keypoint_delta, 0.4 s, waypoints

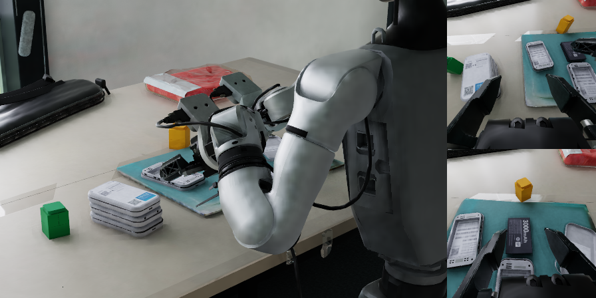R 4 506 1320, -57 61 56, 71 0 71, 63. L -56 477 1133, -54 56 63, 76 0 65, 74. Camera 550, 0 37 93, 100 0 0

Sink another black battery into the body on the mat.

R488503491500497505501496504 L500499500502499503496499497
